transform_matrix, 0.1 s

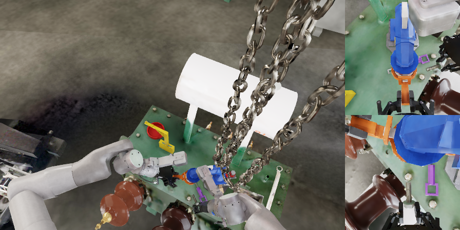R 370 -9 78, 6 38 -92, 71 -66 -23, 20. L 421 116 142, 32 -53 -78, -85 -53 2, 14. Camera 149 0 1107, 47 22 -86, 43 -90 0
right matrix: 0.698 0.714 0.057 0.370 0.645 -0.661 0.384 -0.009 0.312 -0.231 -0.921 0.078; gripper: 0.020
left matrix: 0.427 -0.846 0.318 0.421 -0.658 -0.532 -0.533 0.116 0.620 0.018 -0.784 0.142; gripper: 0.014

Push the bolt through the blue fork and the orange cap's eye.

right matrix: 0.784 0.619 0.036 0.374 0.528 -0.696 0.486 -0.033 0.326 -0.363 -0.873 0.093; gripper: 0.000
left matrix: 0.384 -0.851 0.358 0.423 -0.599 -0.525 -0.605 0.112 0.703 0.018 -0.711 0.136; gripper: 0.000
